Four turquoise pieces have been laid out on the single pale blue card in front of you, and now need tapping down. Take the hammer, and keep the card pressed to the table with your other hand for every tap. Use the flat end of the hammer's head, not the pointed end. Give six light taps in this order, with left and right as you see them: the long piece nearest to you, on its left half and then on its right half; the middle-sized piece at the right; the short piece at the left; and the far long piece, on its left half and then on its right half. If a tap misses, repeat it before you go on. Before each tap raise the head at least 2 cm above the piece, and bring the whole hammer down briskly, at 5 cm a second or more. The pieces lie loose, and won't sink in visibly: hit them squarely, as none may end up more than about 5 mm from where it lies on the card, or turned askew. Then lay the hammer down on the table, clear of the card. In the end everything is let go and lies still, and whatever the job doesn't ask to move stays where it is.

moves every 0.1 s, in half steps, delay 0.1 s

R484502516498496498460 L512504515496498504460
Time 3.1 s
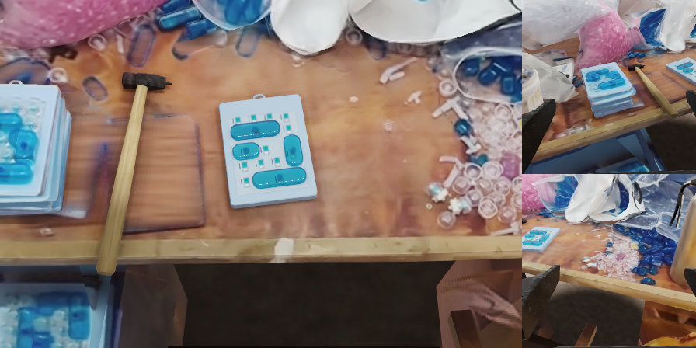C565 R582637282472528592596502529101e595645126 L421634284527525593596503472101e410647128

R467506534498492498460 L521506530493496507460
R453508547498488498460e570484551 L538504540493496509460e440492546
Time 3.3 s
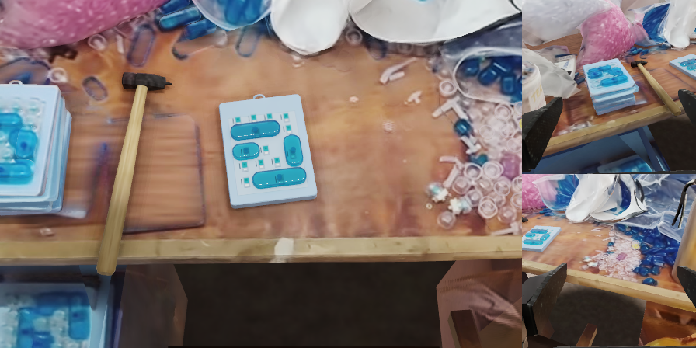C565 R580638283471528591595502530082e598645128 L422636286525528593596504473081e409648130

R449514552496486496460e583472560 L543506544491496511460e430486558
R451516547495486494460 L548512537489500509468
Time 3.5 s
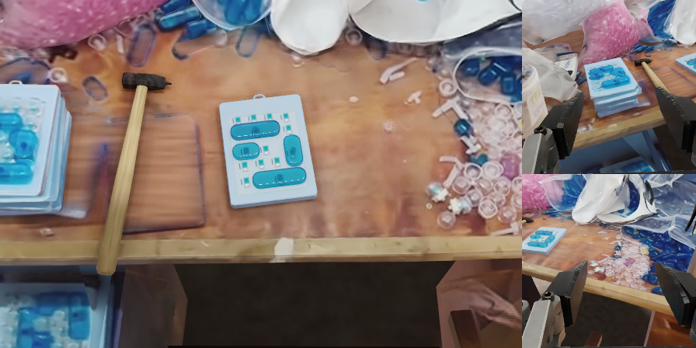C565 R576638288467529590594501534054e604644133 L424636291521532593597507476054e403647135

R451516549496488496460 L546508539491498509480
R449516552496486498468e564472574 L545510542491496509493e394440581
